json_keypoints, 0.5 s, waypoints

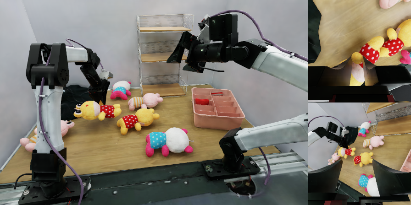R 237 -145 345, 87 43 -22, 29 -84 -46, 82. L 404 193 106, 16 -29 -94, -43 -88 20, 25. Camera -367 36 533, 86 -13 -50, -15 -99 0
{"right": {"points": [131.7, -196.6, 371.4, 221.8, -102.4, 368.1, 251.5, -187.6, 321.0]}, "left": {"points": [384.7, 228.5, 219.4, 393.9, 173.3, 110.8, 413.4, 213.3, 101.7]}}

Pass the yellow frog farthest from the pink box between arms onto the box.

{"right": {"points": [130.2, -122.9, 340.2, 223.1, -31.5, 338.5, 250.7, -117.0, 290.6]}, "left": {"points": [370.2, 207.8, 271.0, 403.3, 175.3, 159.9, 405.7, 194.9, 156.7]}}
